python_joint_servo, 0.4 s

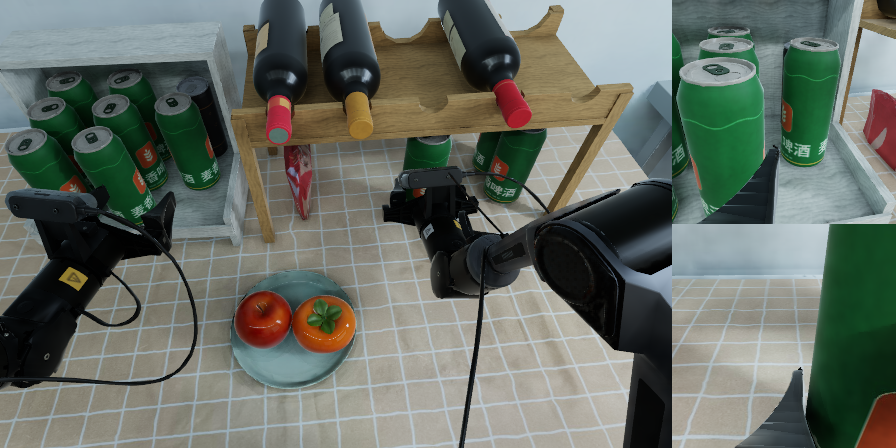R joints 18 119 -48 24 -54 -11, 488 -207 72, 96 -2 -27, -1 -100 1, 65. L joints -10 87 -30 6 -44 -7, 403 200 189, 95 -26 -16, -26 -97 2, 89. Camera 13 -37 595, 62 -4 -79, -10 -99 -3
right.servo_j([0.321, 2.085, -0.832, 0.417, -0.937, -0.191])
right.gripper.move(0.065)
left.servo_j([-0.182, 1.515, -0.527, 0.096, -0.767, -0.127])
left.gripper.move(0.089)

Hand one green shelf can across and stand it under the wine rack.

right.servo_j([0.282, 2.163, -1.109, 0.636, -0.876, -0.371])
right.gripper.move(0.050)
left.servo_j([-0.164, 1.580, -0.554, -0.073, -0.834, -0.022])
left.gripper.move(0.088)
